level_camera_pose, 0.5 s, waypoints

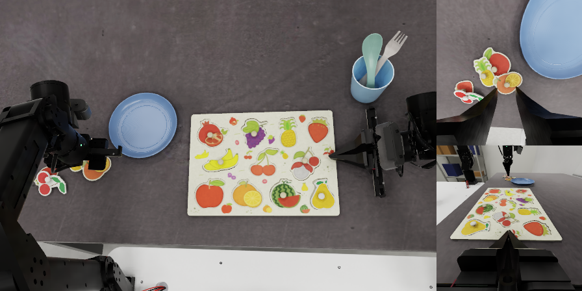R 123 829 264, -93 37 1, 2 0 100, 0. L -367 797 262, -9 100 5, 99 9 -5, 34. Camera 842, -12 93 34, 99 13 0
R531707316407537501502500600000 L408699316491600505599509495034

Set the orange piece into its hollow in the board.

R532709316409540502502500600000 L408702316490599504599510495022
